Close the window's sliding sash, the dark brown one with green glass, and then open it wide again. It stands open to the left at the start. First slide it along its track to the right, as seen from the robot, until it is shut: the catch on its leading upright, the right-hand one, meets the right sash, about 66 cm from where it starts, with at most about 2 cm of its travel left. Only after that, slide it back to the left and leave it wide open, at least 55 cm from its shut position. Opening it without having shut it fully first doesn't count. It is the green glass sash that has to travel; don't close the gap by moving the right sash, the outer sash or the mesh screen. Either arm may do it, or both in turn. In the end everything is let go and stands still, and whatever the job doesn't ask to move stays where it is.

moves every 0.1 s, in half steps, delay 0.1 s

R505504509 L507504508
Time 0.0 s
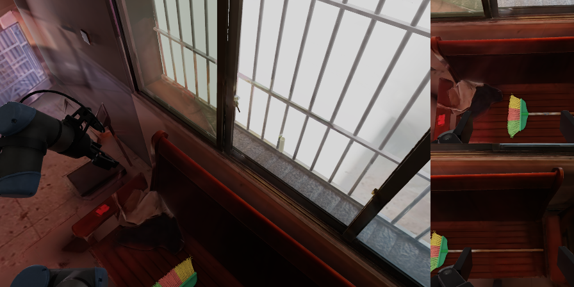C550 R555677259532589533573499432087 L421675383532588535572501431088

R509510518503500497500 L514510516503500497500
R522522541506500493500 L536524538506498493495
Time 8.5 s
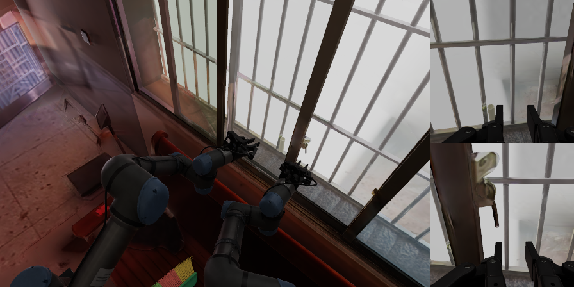C550 R593744428558527577580499440027 L548742456575527560562500422027

L500494500
L500494500
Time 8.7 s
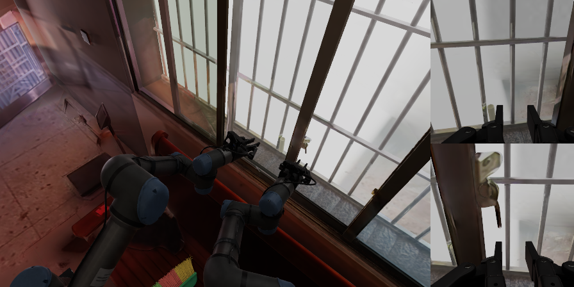C550 R593744429558527577580499440027 L548742456575527560562500422027

L500496500
hold
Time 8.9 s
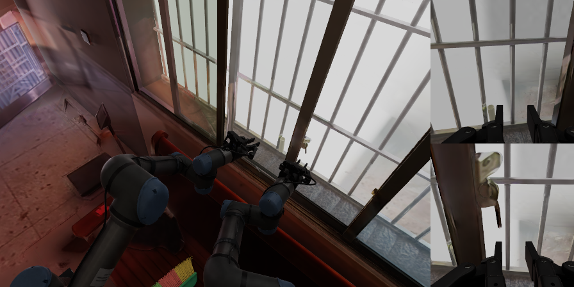C550 R593744429558527577580500440027 L548742456575527560562500422027

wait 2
R502504512
R506510521
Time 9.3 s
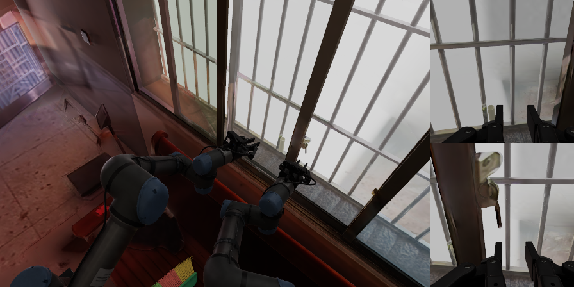C550 R593744429558526577580500440027 L548742456575527560562500422027

R514520537
R521526545
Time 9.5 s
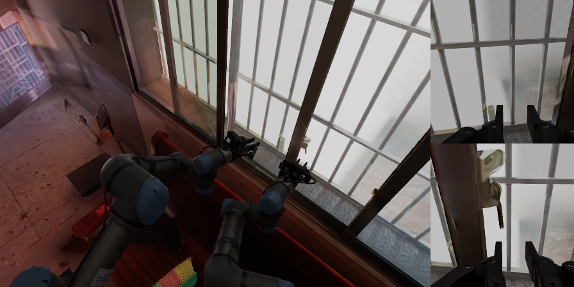C550 R593745432558526577580500440027 L548742456575526560562500422027

R530526546
R532524541
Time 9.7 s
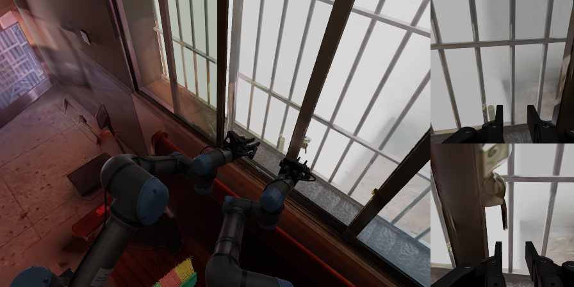C550 R595748436558526577580500440027 L548742456575526560562500422027

R522516530
R509510524
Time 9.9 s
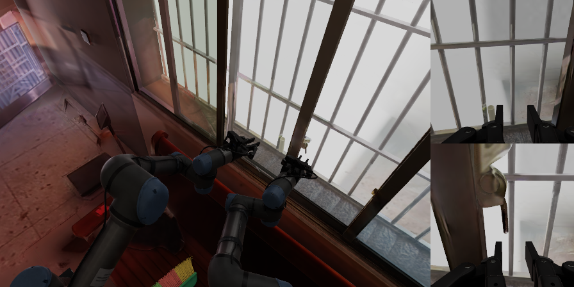C550 R598750440558526577580500440027 L548742456575526560562500422027

R496500518
R491496521
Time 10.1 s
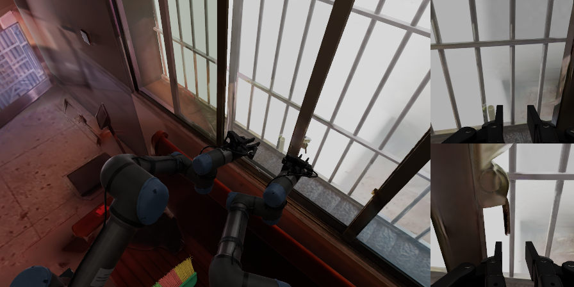C550 R599751441558526577580500440027 L548742456575526560562500422027

R494484517
R506476515
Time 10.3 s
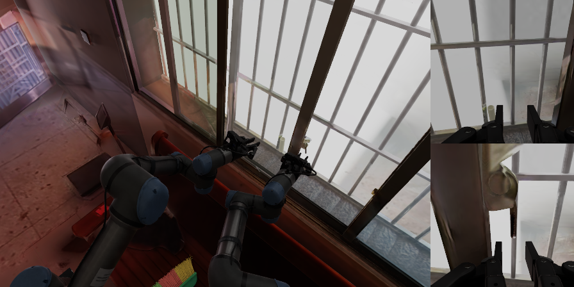C550 R598750443558526577580500440026 L548742456575526560562500422027

R512468508
R515466505
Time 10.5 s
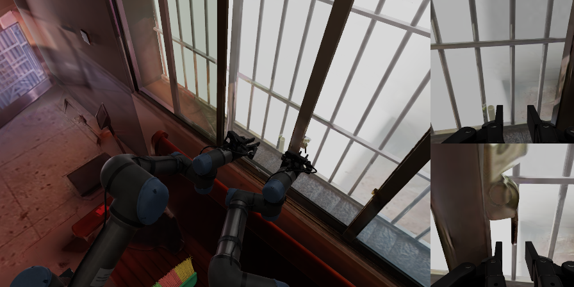C550 R598748444558527577580500440026 L548742456575526560562500422027

R520478490
R527478481
